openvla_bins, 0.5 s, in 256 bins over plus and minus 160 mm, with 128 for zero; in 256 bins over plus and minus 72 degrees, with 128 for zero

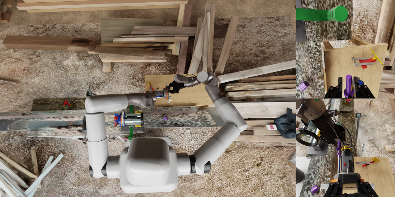R 144 -65 1147, -79 25 56, -8 -94 32, 26. L -5 -2 1206, -4 -3 100, -8 -100 -3, 23. Camera 1349, -1 -32 -95

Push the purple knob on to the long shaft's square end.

123 142 167 129 136 125 0 127 143 169 111 138 126 84
